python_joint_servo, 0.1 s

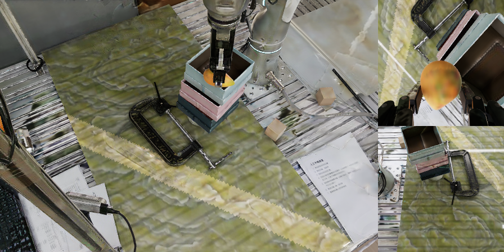R joints 32 21 9 119 5 7 74, 321 173 348, -3 2 -100, -57 -82 0, 47. Camera 650 595 1007, -25 -43 -87, -87 48 1
arm.servo_j([0.563, 0.362, 0.160, 2.077, 0.092, 0.124, 1.296])
arm.gripper.move(0.047)

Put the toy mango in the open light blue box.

arm.servo_j([0.537, 0.543, 0.158, 2.188, 0.094, 0.068, 1.191])
arm.gripper.move(0.008)
